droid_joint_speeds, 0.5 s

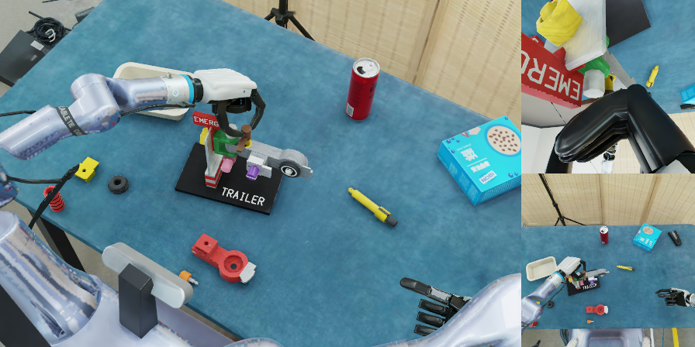R joints 52 -54 -11 -71 -155 43 -171, 357 -266 170, 31 95 4, 39 -8 -91, 44, tips -25 90 119, -43 123 140, -31 76 72, -48 78 65, -63 79 55. L joints -25 -111 -86 -100 -38 42 -205, 461 117 184, -17 -66 -74, 96 -27 2, 18, tips 8 96 110, 30 111 137, 28 79 84, 44 75 72, 59 76 62. Camera -125 -304 1135, 46 31 -83, 55 -83 0

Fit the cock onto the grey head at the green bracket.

[0.00, 0.00, 0.00, 0.00, 0.00, 0.00, 0.00, 0.53, 0.000, 0.000, 0.000, 0.000, 0.000, 0.000, 0.000, 0.000, 0.000, 0.000, 0.000, 0.000, 0.000, 0.000, 0.000, 0.03, -0.03, 0.04, 0.04, 0.01, -0.06, 0.04, 1.00, 0.000, 0.000, 0.000, 0.000, 0.000, 0.000, 0.000, 0.000, 0.000, 0.000, 0.000, 0.000, 0.000, 0.000, 0.000]
